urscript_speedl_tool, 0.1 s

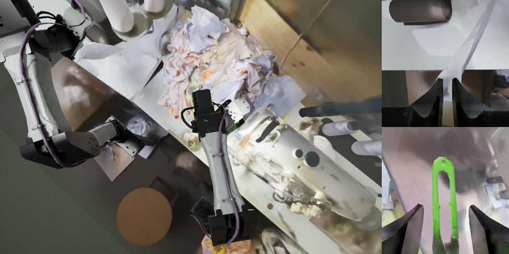R 158 669 107, 73 64 24, 45 -18 -87, 45. L -373 562 359, 15 75 64, 67 40 -62, 9. Camera 806, 1 99 13, 100 -1 0

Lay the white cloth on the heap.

speedl(in_tool([0.024, 0.012, -0.030, 0.00, 0.00, 0.00]), a=5) # right
rq_move(121) # right
speedl(in_tool([0.106, 0.048, -0.059, -0.06, 0.18, 0.32]), a=5) # left
rq_move(255) # left
